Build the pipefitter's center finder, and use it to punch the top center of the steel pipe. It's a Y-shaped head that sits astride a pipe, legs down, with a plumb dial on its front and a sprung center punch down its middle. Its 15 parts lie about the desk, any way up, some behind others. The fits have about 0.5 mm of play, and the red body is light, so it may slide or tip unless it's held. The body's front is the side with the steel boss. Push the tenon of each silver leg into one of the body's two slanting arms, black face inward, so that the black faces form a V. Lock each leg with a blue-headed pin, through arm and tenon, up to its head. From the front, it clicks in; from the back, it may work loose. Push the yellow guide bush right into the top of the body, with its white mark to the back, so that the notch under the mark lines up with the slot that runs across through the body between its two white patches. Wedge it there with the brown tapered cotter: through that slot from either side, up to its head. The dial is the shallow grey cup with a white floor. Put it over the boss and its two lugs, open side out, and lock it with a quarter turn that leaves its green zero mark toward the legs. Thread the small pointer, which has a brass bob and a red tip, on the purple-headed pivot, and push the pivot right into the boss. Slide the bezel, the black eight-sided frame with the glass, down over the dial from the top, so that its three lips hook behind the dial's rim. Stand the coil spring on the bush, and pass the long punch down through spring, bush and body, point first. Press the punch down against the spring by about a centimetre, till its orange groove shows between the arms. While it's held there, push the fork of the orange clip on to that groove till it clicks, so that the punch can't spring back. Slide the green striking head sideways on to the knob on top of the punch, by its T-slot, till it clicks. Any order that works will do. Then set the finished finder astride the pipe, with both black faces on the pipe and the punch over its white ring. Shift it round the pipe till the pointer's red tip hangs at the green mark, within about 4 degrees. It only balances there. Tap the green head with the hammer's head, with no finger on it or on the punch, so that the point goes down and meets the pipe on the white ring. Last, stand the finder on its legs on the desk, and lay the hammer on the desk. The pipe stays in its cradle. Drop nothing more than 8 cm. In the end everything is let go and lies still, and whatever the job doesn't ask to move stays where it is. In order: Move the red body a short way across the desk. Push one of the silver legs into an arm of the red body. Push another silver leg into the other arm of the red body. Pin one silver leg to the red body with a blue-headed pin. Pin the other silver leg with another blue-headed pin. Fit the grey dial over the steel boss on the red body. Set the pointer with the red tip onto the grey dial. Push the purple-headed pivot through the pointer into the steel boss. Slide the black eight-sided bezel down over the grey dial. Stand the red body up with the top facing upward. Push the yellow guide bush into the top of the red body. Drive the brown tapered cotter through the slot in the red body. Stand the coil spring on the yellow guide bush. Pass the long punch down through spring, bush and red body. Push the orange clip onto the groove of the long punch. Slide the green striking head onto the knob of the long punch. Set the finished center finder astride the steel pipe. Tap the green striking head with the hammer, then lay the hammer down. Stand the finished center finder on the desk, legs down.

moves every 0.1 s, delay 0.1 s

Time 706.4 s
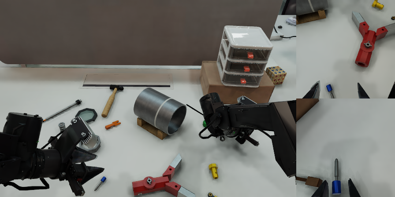C539 R582649392569557544554499416017 L471620336566561544557499418042

R498503501500499501489
R498503500499499501492
R498503500499499501492
R498503500499499501492
R498503500
R498503500
R498503500
R498503500
R498503500
R498502500
R498502500
R499502500
R499502500
R499502500
R499502500
R499498500
R499494500
R493487496499501505492
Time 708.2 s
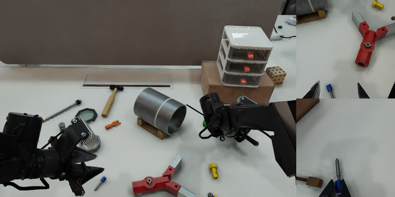C539 R582649392569557545555500416009 L471620336566561544557499418042

R488480492499502508492
R478477481498505514492
R474474474498508518492
R468474465496511523492
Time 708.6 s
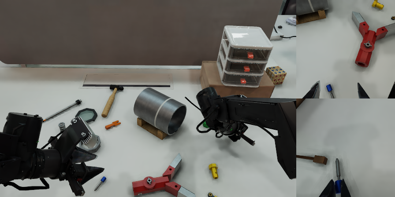C539 R574646388559570540554503416009 L471620336566561544557499418042

R465476459494513526492
R462478455493514527492
R461479455493515528492
R460479457493515528492
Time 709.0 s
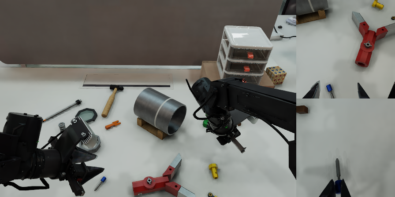C539 R557640372532591524538511408009 L471620336566561544557499418042

R459479458493514529492
R459480458493513529492
R458480460494513529492
R459481462494513528492
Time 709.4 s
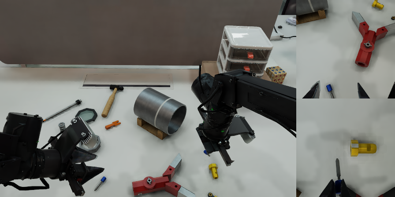C539 R539633355495599509518510402009 L471620336566561544557499418042

R459481465494513527492
R464484470494512524492
R469487474495511522492
R480498484497508515492
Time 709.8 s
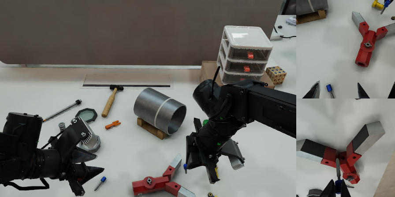C539 R523628339461592501502502400004 L471620336566561544557499418042

R487505492499506509500
R497508501502505503500
R504506505503504500500
R500500500500500500500
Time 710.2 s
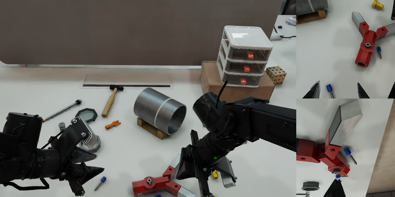C539 R518631334450586499497497400000 L471620336566561544557499418042

R500500500500500500500
R503500502
R505501504502501498500
R505500504502501498500
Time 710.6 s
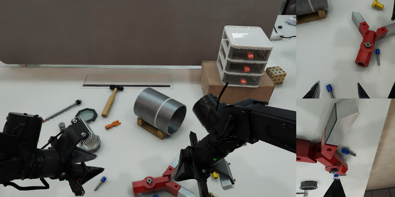C539 R517631333448585497497495400000 L471620336566561544557499418042

R504500504502502498500
R505500504502502497500
R505500505502502497500
R505500504502501497500
